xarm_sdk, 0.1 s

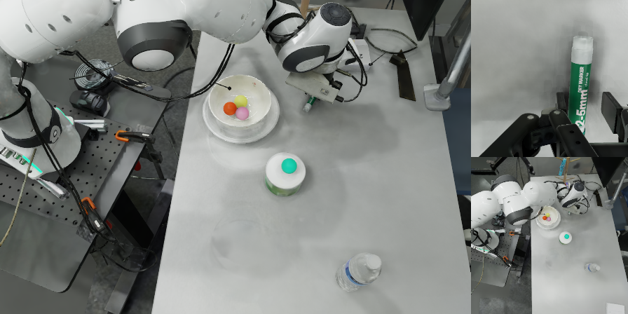R 588 454 22, 1 12 -99, -99 17 1, 39. Camera 604 -292 985, -15 43 -89, 94 34 0
arm.set_servo_cartesian([588.3, 454.1, 22.2, 179.3, 6.7, -99.9])
arm.set_gripper_position(378)

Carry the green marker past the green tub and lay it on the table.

arm.set_servo_cartesian([591.9, 455.5, 19.3, 180.0, 6.7, -99.7])
arm.set_gripper_position(382)
